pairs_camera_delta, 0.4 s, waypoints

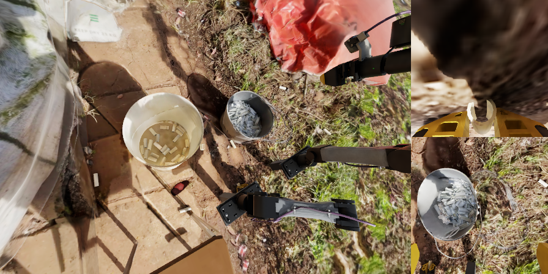R 442 -220 568, -40 -16 90, 87 -38 32, 93. L 201 292 946, -50 -17 85, -86 25 -45, 16. Camera 930, 24 -27 -93

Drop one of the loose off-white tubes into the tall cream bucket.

R: position x=+0 y=+0 z=+0 | L: position x=-2 y=+8 z=-9 rotation rx=-2.5 ry=-0.9 rz=-1.5 grip=-16
